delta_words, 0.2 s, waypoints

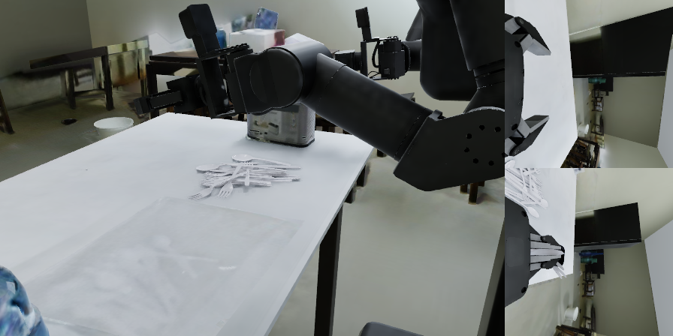R 141 190 1181, -96 14 25, 26 4 97, 13. L -172 191 802, -78 30 56, 58 -1 81, 107. Camera 392, 0 37 93, 100 0 0

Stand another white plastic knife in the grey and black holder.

R right 1 down 11 near 1 tipaway 0 close 13
